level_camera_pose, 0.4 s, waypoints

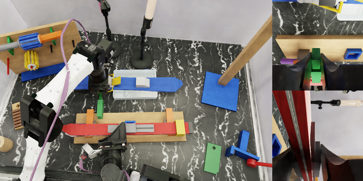R -45 790 201, -10 5 99, 0 -100 5, 42. L -133 786 336, 0 100 -1, 100 0 2, 14. Camera 893, 1 91 41, 100 -1 0
R489698300490505599500400505042 L467696334500600499600500502014

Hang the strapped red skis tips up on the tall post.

R490703300490510599492401509000 L467697330499600499600501502000
